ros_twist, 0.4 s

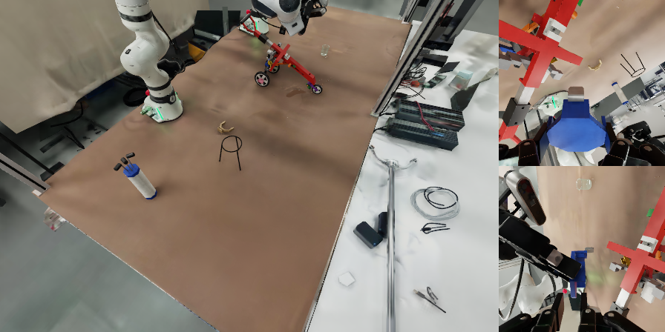R 422 -30 361, -33 78 -53, 4 -55 -83, 23. L 420 18 327, -29 -81 -51, 76 -52 39, 62. Camera 855 -1124 852, -29 49 -82, 87 49 -2

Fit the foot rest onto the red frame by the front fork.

right_twist: {linear: {x: -0.024, y: 0.063, z: -0.041}, angular: {x: 0.00, y: 0.00, z: 0.00}}
right_gripper: {position: 0.024}
left_twist: {linear: {x: 0.000, y: 0.000, z: 0.001}, angular: {x: 0.00, y: 0.00, z: 0.00}}
left_gripper: {position: 0.022}
